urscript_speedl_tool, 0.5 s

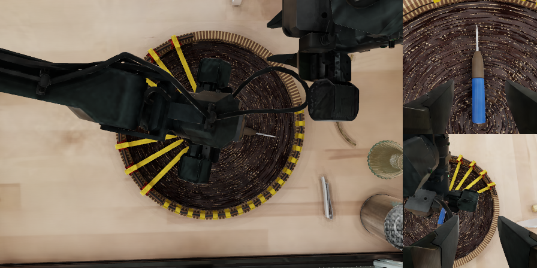R 89 433 102, -57 82 0, 0 0 100, 33. L 49 649 9, 58 81 -12, -20 0 -98, 45. Camera 701, 1 100 0, 100 -1 0

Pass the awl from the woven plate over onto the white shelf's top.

speedl(in_tool([0.000, 0.000, 0.000, 0.00, 0.00, 0.00]), a=5) # right
rq_move(146) # right
speedl(in_tool([-0.034, 0.003, 0.048, 0.02, -0.01, -0.01]), a=5) # left
rq_move(179) # left
